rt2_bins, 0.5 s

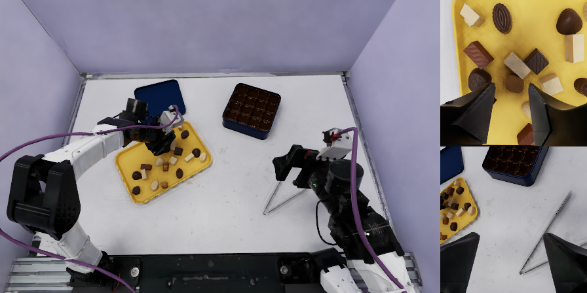R 261 -229 216, 87 20 -46, 3 -93 -36, 86. L 409 158 42, 32 -48 -82, -85 -53 -1, 43. Camera 25 -43 803, 44 1 -90, -1 -100 -1

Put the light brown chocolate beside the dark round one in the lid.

0 128 128 128 128 128 128 0 129 128 124 128 128 128 130
